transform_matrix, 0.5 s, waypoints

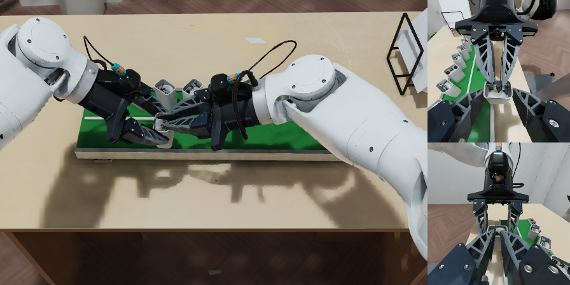R 532 114 171, 4 94 -35, 100 -5 0, 7. L 532 130 141, -3 -72 -69, -100 4 0, 42. Camera 3 -3 869, 57 4 -82, 4 -100 -2
right matrix: 0.015 0.999 0.044 0.532 0.349 -0.046 0.936 0.114 0.937 0.001 -0.349 0.171; gripper: 0.007
left matrix: -0.032 -0.999 -0.029 0.532 -0.691 0.043 -0.722 0.130 0.722 -0.003 -0.691 0.141; gripper: 0.042

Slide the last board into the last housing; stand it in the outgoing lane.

right matrix: 0.013 0.999 0.043 0.532 0.348 -0.045 0.937 0.116 0.937 0.003 -0.348 0.169; gripper: 0.006
left matrix: -0.032 -0.999 -0.026 0.532 -0.690 0.041 -0.722 0.130 0.723 -0.005 -0.691 0.141; gripper: 0.000
